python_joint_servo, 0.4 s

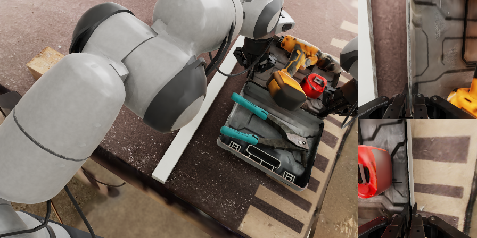R joints -14 35 -1 -105 17 137 -15, 619 -374 47, 1 19 -98, -22 -96 -19, 9. L joints -29 56 5 -67 -19 122 -6, 668 -126 57, -8 -19 -98, -19 -96 21, 11. Camera 5 5 847, 48 5 -88, 29 -95 11
right.servo_j([-0.242, 0.612, -0.010, -1.841, 0.292, 2.388, -0.261])
right.gripper.move(0.009)
left.servo_j([-0.507, 0.971, 0.083, -1.175, -0.328, 2.127, -0.100])
left.gripper.move(0.011)

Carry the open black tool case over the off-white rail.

right.servo_j([-0.270, 0.665, 0.019, -1.796, 0.329, 2.405, -0.316])
right.gripper.move(0.000)
left.servo_j([-0.500, 1.061, 0.074, -1.081, -0.339, 2.159, -0.099])
left.gripper.move(0.000)
